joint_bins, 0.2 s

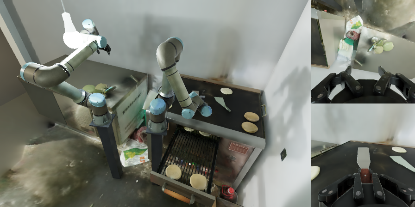R joints -18 -86 145 -111 -37 -313, 263 -542 218, 88 8 -47, 9 -100 0, 28. L joints 73 -126 112 -104 -82 -14, 378 294 563, 48 0 -88, 0 100 0, 87. Camera -919 -368 1116, 77 13 -62, 16 -99 0

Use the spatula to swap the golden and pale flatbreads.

129 137 130 116 128 129 1 128 128 128 128 128 128 254
